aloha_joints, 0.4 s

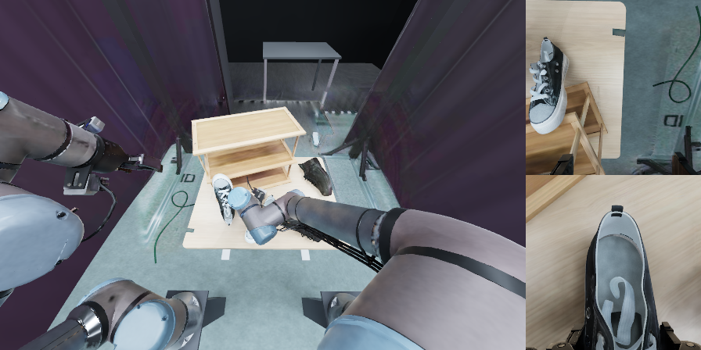R joints 123 -73 121 -139 -110 -115, 385 5 41, 20 -27 -94, -53 -84 13, 68. L joints 72 -126 113 -102 -82 -16, 372 365 414, 45 0 -89, -1 100 0, 88. Camera 80 8 763, 62 0 -79, 1 -100 0
[1.259, -2.197, 1.969, -1.777, -1.426, -0.285, 1.00, 2.155, -1.266, 2.108, -2.431, -1.917, -2.001, 0.77]

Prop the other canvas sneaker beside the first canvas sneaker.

[1.259, -2.197, 1.969, -1.777, -1.426, -0.285, 1.00, 2.089, -1.411, 2.115, -2.359, -1.780, -1.793, 0.31]
